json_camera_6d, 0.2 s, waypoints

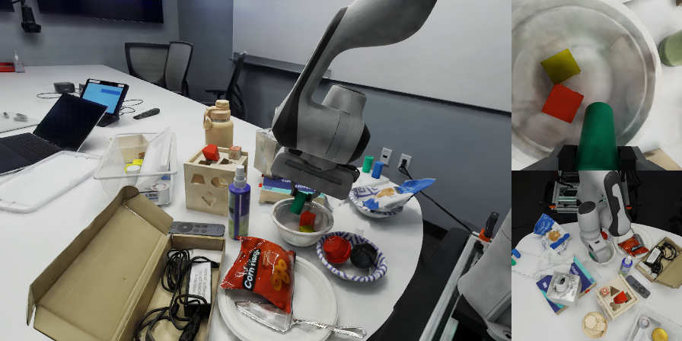R 120 63 730, -27 82 51, -93 -36 9, 29. Camera 459, 6 -89 -44
{"arm": {"position": [0.120, 0.063, 0.730], "rotation": [-0.257, 0.452, -0.854, -0.928, -0.361, 0.088], "gripper": 0.029}}

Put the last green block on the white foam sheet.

{"arm": {"position": [0.125, 0.026, 0.703], "rotation": [-0.268, 0.461, -0.846, -0.923, -0.373, 0.090], "gripper": 0.022}}
